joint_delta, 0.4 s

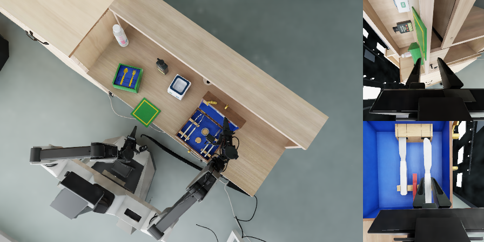R joints -11 145 -88 -63 45 -89, 605 -343 213, 84 54 -3, 4 -1 100, 15. L joints -57 166 -60 -84 68 77, 339 44 10, 94 21 -27, -29 8 -95, 38. Camera 355 -239 1499, 10 6 -99, 51 -86 0

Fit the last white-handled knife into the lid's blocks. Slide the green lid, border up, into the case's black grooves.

R500500500500500500485 L498496493486502511499
